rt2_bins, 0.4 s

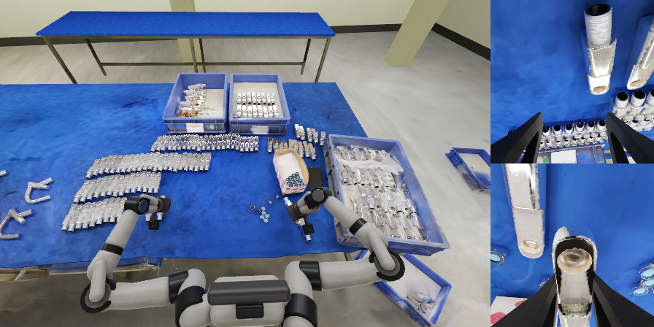R 368 -250 76, 19 4 -98, -29 96 -1, 28. L 437 389 88, 49 5 -87, 7 99 10, 54. Camera -69 18 1013, 63 -3 -77, -4 -100 2

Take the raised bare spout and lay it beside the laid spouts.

0 150 161 143 113 101 173 255 146 94 140 156 133 77 98
